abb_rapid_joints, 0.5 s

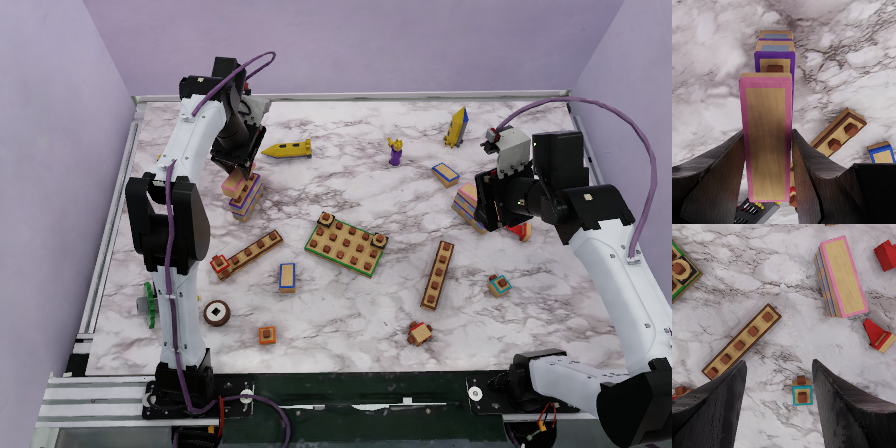R joints 8 66 65 -48 -12 -12, 286 -234 207, 61 30 -74, 42 -91 -2, 48. L joints -9 124 119 -71 3 13, 440 245 117, 22 -9 -97, -36 -93 1, 31. Camera -166 52 944, 50 -1 -87, -1 -100 0
T_ROB_R: MoveAbsJ [8.1,66.3,65.3,-47.8,-12.5,-11.6], vmax, fine, tool0;
T_ROB_R: g_MoveTo 48.0;
T_ROB_L: MoveAbsJ [-8.7,124.0,118.7,-70.6,3.3,13.2], vmax, fine, tool0;
T_ROB_L: g_MoveTo 31.1;

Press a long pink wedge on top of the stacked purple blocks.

T_ROB_R: g_MoveTo 49.1;
T_ROB_L: MoveAbsJ [-9.2,121.6,111.8,-64.7,3.3,12.8], vmax, fine, tool0;
T_ROB_L: g_MoveTo 0.0;
